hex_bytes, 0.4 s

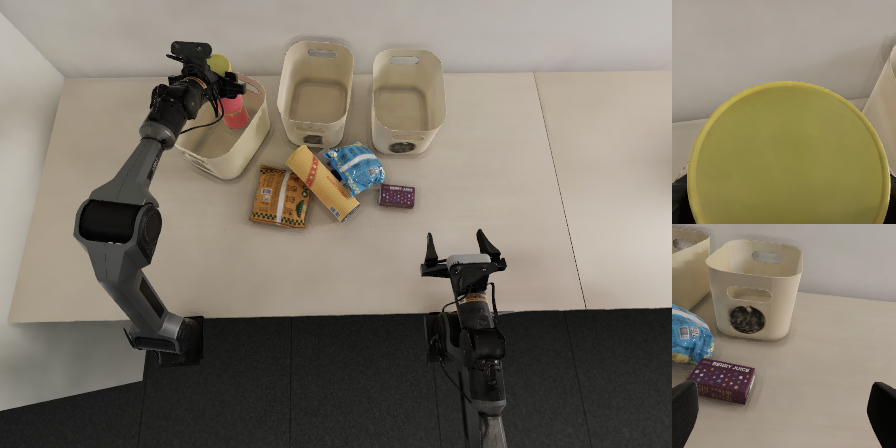R 253 742 206, -3 29 96, 100 -7 5, 95. L -262 710 575, 8 64 76, 99 1 -12, 67. Camera 919, 1 95 30, 100 -1 0

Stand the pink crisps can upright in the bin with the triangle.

80080080080080080000078980285A800800800688
